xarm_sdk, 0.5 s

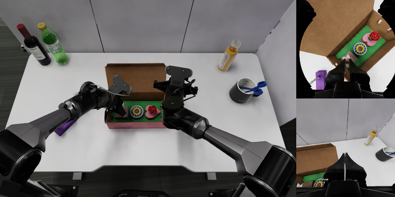R 395 -108 235, 86 -14 -50, -17 -99 -1, 0. L 345 111 112, 33 -19 -92, -68 -72 -10, 9. Camera -7 -13 853, 45 1 -89, 2 -100 0
right.set_servo_cartesian([394.7, -108.3, 235.4, -178.4, -60.1, -10.9])
right.set_gripper_position(0)
left.set_servo_cartesian([344.7, 111.0, 111.9, -174.0, -21.7, -45.5])
left.set_gripper_position(80)

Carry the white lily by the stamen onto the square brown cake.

right.set_servo_cartesian([394.9, -108.2, 235.5, -178.3, -60.0, -11.0])
left.set_servo_cartesian([342.9, 110.2, 97.7, -174.0, -21.2, -45.9])
left.set_gripper_position(24)
